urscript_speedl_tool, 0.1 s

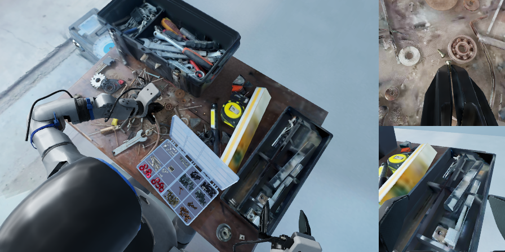R 234 537 -35, 25 27 93, 96 4 -27, 82. L -103 669 301, 58 73 36, 61 -10 -78, 3. Camera 680, 0 95 32, 100 0 0

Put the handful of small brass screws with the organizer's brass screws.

speedl(in_tool([0.000, 0.000, 0.000, 0.00, 0.00, 0.00]), a=5) # right
rq_move(0) # right
speedl(in_tool([0.000, 0.000, 0.000, -0.02, 0.00, -0.01]), a=5) # left
rq_move(255) # left
